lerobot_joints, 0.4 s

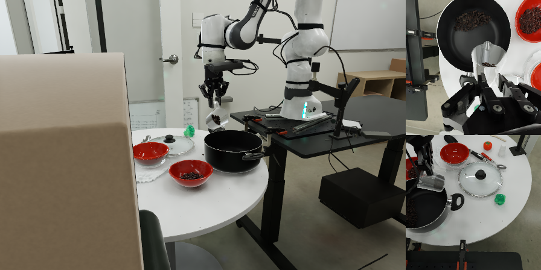R joints -6 -1 5 -149 5 145 82, 430 -2 245, -4 4 -100, 100 8 -4, 26. Camera 932 1039 552, -37 -86 -36, -92 39 0
{"j1.pos": -5.9, "j2.pos": -1.1, "j3.pos": 5.0, "j4.pos": -148.8, "j5.pos": 4.8, "j6.pos": 145.5, "j7.pos": 81.7, "grip.pos": 29}

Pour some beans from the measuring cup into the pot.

{"j1.pos": -2.4, "j2.pos": 0.6, "j3.pos": 12.7, "j4.pos": -149.0, "j5.pos": -31.4, "j6.pos": 144.5, "j7.pos": 122.7, "grip.pos": 0}
